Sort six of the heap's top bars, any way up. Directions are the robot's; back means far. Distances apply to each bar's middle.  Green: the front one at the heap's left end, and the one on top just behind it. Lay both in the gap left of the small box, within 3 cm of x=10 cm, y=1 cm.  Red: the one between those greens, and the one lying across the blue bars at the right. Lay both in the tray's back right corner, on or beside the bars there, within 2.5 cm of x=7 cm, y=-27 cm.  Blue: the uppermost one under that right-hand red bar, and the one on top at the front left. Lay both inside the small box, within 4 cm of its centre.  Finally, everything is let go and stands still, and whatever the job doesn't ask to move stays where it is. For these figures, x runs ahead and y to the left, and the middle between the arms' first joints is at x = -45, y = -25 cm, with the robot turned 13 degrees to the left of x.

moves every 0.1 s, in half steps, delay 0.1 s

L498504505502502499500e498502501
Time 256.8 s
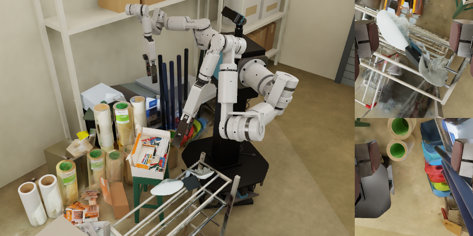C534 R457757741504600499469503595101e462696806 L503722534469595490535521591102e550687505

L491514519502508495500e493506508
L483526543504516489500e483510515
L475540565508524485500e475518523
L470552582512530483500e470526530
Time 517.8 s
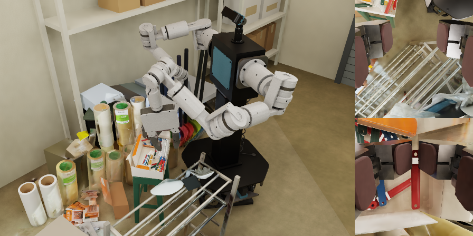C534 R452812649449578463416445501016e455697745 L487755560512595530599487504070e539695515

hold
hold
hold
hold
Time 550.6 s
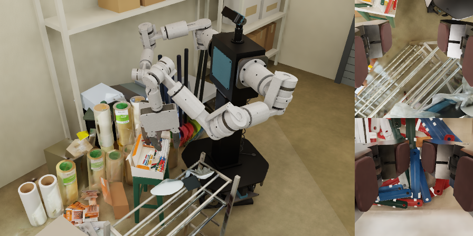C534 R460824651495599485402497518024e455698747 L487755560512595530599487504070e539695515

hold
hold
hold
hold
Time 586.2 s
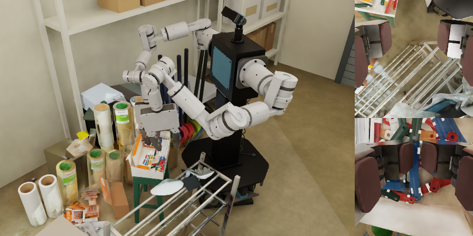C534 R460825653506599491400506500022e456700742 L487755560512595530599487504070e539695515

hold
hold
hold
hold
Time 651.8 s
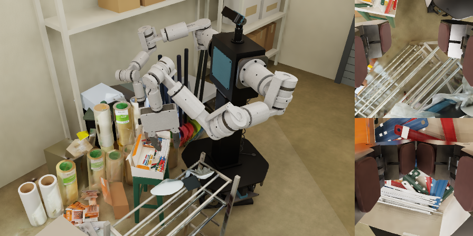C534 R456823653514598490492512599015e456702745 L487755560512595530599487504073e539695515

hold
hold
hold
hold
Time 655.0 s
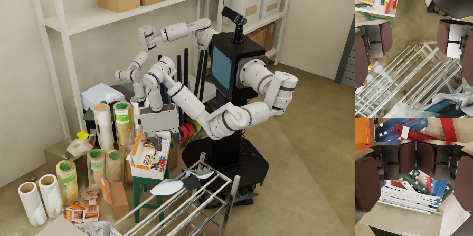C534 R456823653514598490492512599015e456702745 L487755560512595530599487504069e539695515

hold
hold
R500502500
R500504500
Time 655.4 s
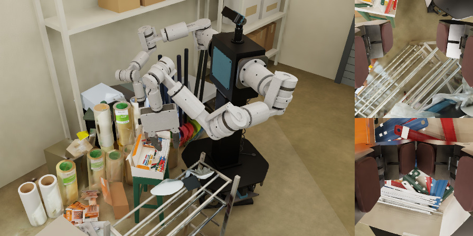C534 R456823653514598490492512599015e456702745 L487755560512595530599487504070e539695515

hold
R500502500
R500504500
hold
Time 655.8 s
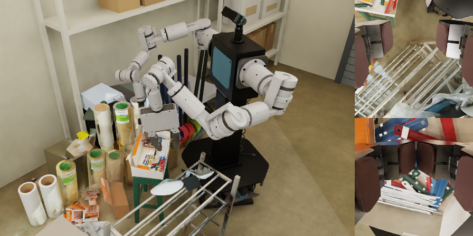C534 R456824653514598490492512599015e456702745 L487755560512595530599487504071e539695515

hold
R500504500
R500504500
R500500500
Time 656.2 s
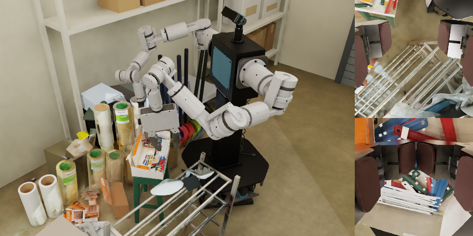C534 R456824653514598489493512599015e456703745 L487755560512595530599487504073e539695515

hold
R500500500
R500498500
R501496502
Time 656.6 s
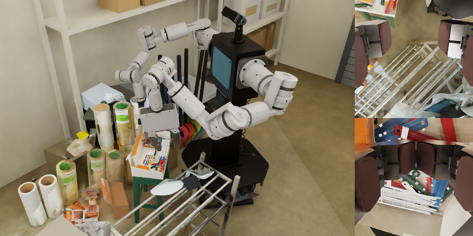C534 R456824653514598489493512599015e456703745 L487755560512595530599487504072e539695515

R501496502
hold
R500500500
R500504500
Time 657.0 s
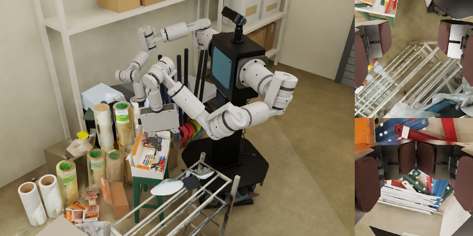C534 R457824653514598489492512599015e456702745 L487755560512595530599487504071e539695515

R500504500
R499504498
hold
R500502500
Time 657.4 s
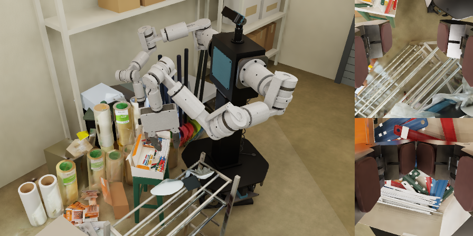C534 R456824653514598490493512599015e456702745 L487755560512595530599487504070e539695515

hold
hold
R500498500
R500496500
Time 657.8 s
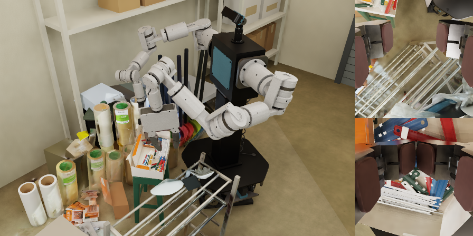C534 R456824653514598490493512599015e456702745 L487755560512595530599487504070e539695515

R501496502
R501496502
hold
hold
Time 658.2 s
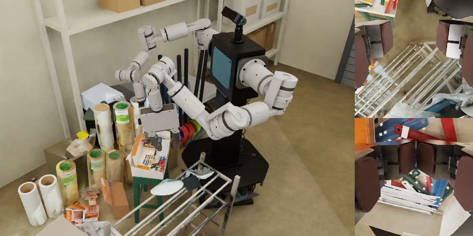C534 R457823653514598489492512599015e456702745 L487755560512595530599487504071e539695515

hold
hold
hold
hold
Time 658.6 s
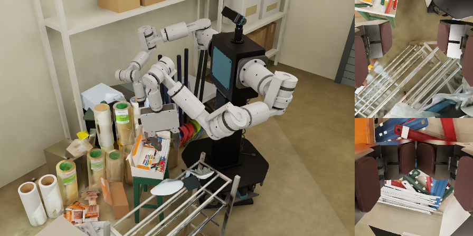C534 R457823653514598489492512599015e456702745 L487755560512595530599487504072e539695515

hold
hold
hold
hold
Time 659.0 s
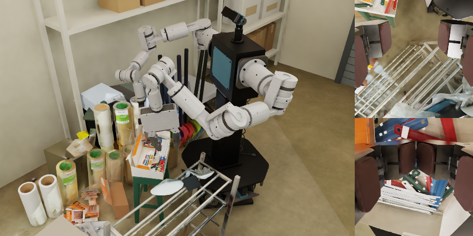C534 R457823653514598489492512599015e456702745 L487755560512595530599487504073e539695515

hold
hold
hold
hold
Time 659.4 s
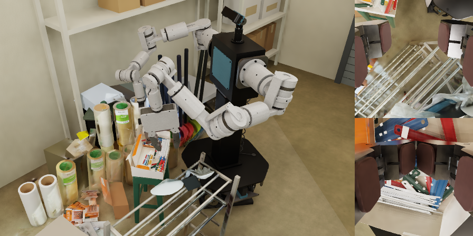C534 R456823653514598489492512599015e456702745 L487755560512595530599487504073e539695515

hold
hold
hold
hold
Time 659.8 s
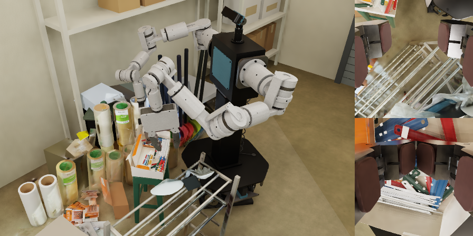C534 R456823653514598489492512599015e456702745 L487755560512595530599487504071e539695515

hold
hold
hold
hold
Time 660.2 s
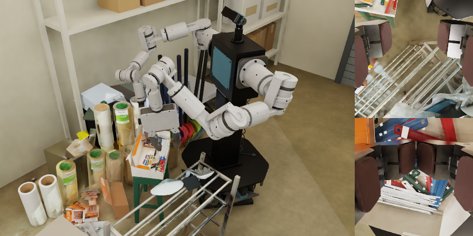C534 R456823653514598489492512599015e456702745 L487755560512595530599487504070e539695515

hold
hold
hold
hold
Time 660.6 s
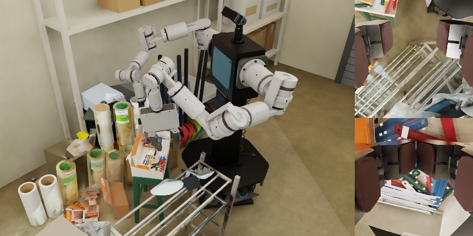C534 R456823653514598489492512599015e456702745 L487755560512595530599487504069e539695515

hold
hold
hold
hold
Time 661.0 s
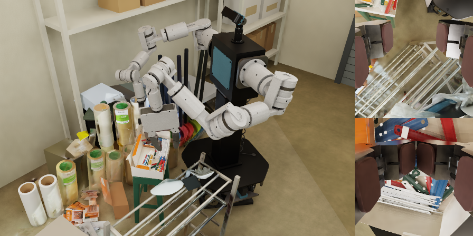C534 R456823653514598489492512599015e456702745 L487755560512595530599487504070e539695515

hold
hold
hold
hold
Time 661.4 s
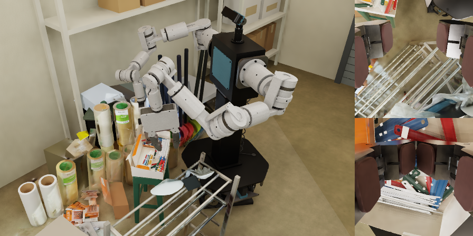C534 R456823653514598489492512599015e456702745 L487755560512595530599487504071e539695515

hold
hold
hold
hold
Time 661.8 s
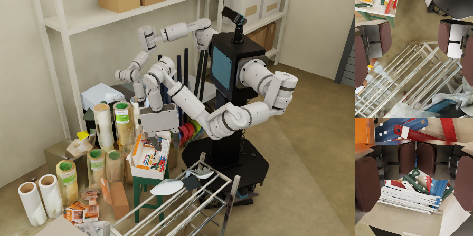C534 R456823653514598489492512599015e456702745 L487755560512595530599487504073e539695515

hold
hold
R500502500
R502504499
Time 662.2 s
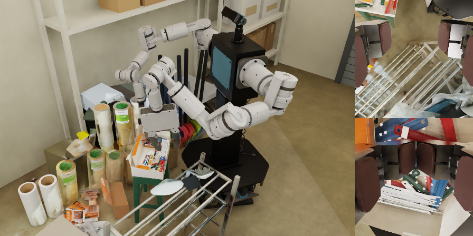C534 R456823653514598489492512599015e456702745 L487755560512595530599487504073e539695515

R501504497
hold
R500504500
R501504502
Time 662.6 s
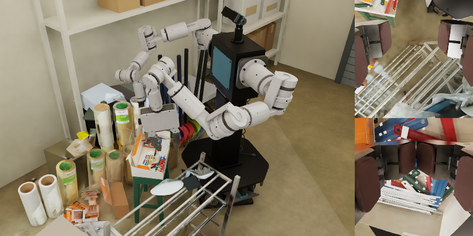C534 R457824653514598489493512599015e456702745 L487755560512595530599487504071e539695515

hold
hold
hold
hold
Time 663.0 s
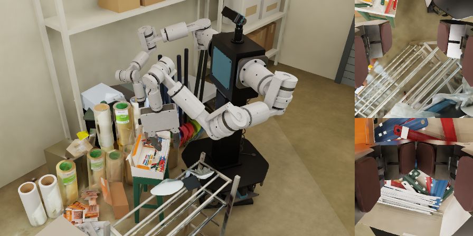C534 R457824653514598489493512599015e456703745 L487755560512595530599487504070e539695515

hold
hold
R500498500
R500496500
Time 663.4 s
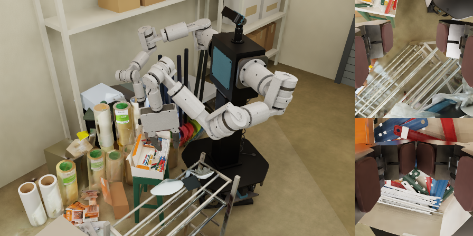C534 R457824653514598489493512599015e456703745 L487755560512595530599487504070e539695515

hold
hold
hold
hold
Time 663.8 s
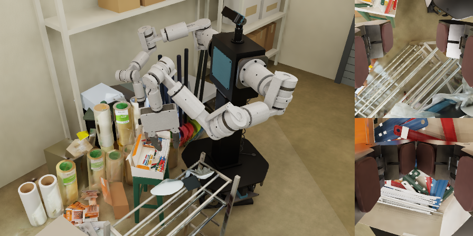C534 R457824653514598489493512599015e456703745 L487755560512595530599487504071e539695515

hold
hold
hold
hold
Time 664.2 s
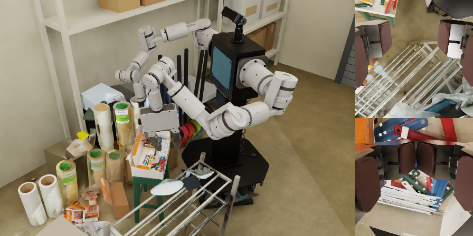C534 R457824653514598489493512599015e456703745 L487755560512595530599487504073e539695515

hold
hold
hold
hold
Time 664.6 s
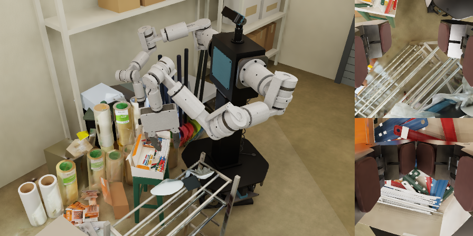C534 R457824653514598489493512599015e456703745 L487755560512595530599487504073e539695515

hold
hold
hold
hold
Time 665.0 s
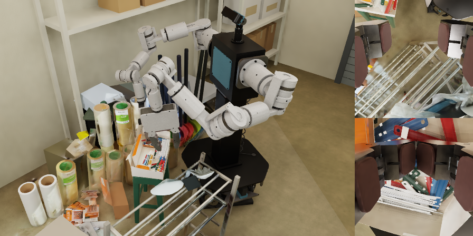C534 R457824653514598489493512599015e456703745 L487755560512595530599487504071e539695515

hold
hold
hold
hold
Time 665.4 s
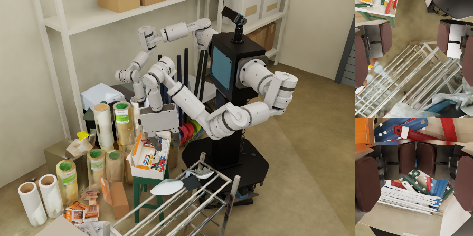C534 R457824653514598489493512599015e456702745 L487755560512595530599487504070e539695515

hold
hold
hold
hold
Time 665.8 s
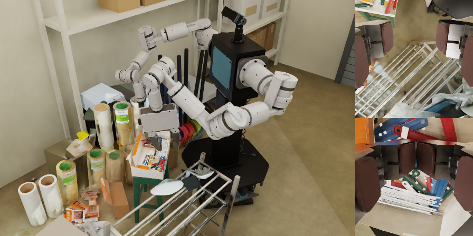C534 R457824653514598489493512599015e456702745 L487755560512595530599487504070e539695515

hold
hold
hold
hold
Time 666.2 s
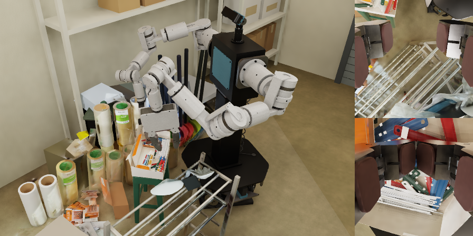C534 R457824653514598489493512599015e456702745 L487755560512595530599487504071e539695515

hold
hold
hold
hold
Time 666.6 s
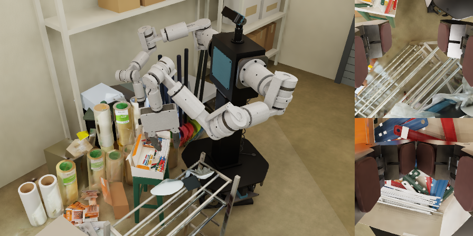C534 R457824653514598489493512599015e456702745 L487755560512595530599487504073e539695515

hold
hold
hold
hold
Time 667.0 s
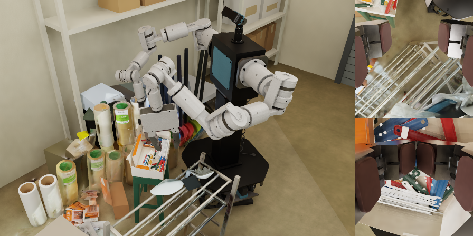C534 R457824653514598489493512599015e456702745 L487755560512595530599487504073e539695515

hold
hold
hold
hold
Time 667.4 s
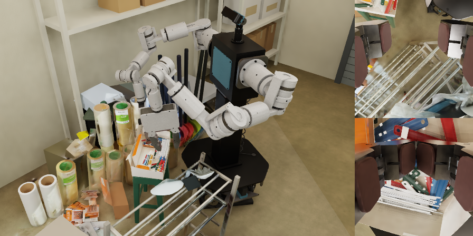C534 R457824653514598489493512599015e456702745 L487755560512595530599487504072e539695515

hold
hold
hold
hold
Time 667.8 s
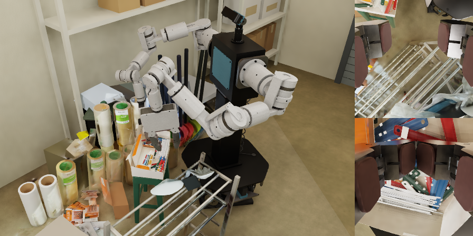C534 R457824653514598489493512599015e456702745 L487755560512595530599487504071e539695515

hold
hold
hold
hold
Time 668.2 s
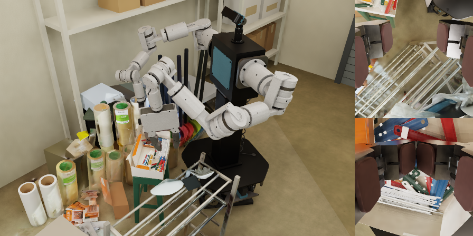C534 R457824653514598489493512599015e456702745 L487755560512595530599487504069e539695515

hold
hold
R498500501
R496500500
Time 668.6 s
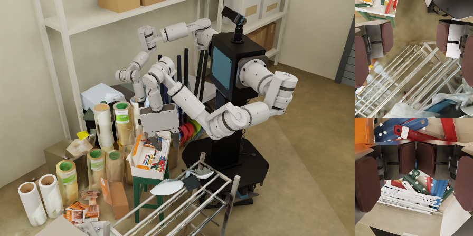C534 R457824653514598489493512599015e456702745 L487755560512595530599487504070e539695515

hold
R496500500
R494500501
R494500501
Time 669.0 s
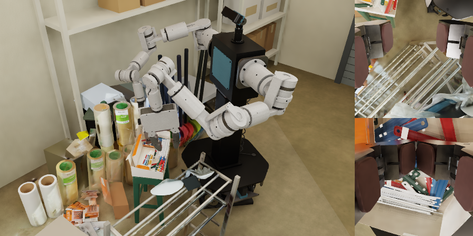C534 R456824653514598489493512599015e456702745 L487755560512595530599487504071e539695515

R496500500
R496500500
R494500501
R494500501
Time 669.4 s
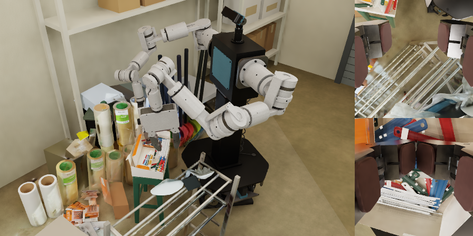C534 R456824653514598490493512599015e456703744 L487755560512595530599487504073e539695515

R493500499
R494500501
R494500501
R493500499
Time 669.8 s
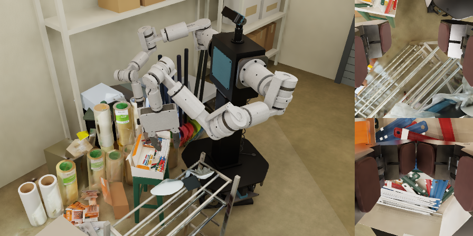C534 R455823653515598490492512599015e456703744 L487755560512595530599487504073e539695515

R494500501
R496500500
hold
hold
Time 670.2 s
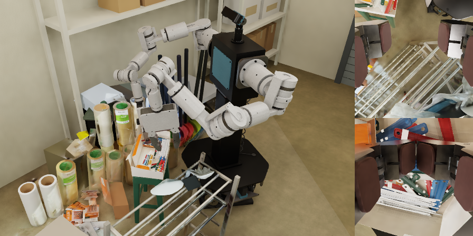C534 R455823653515598490493512599015e456703744 L487755560512595530599487504071e539695515

hold
hold
R500500500
hold
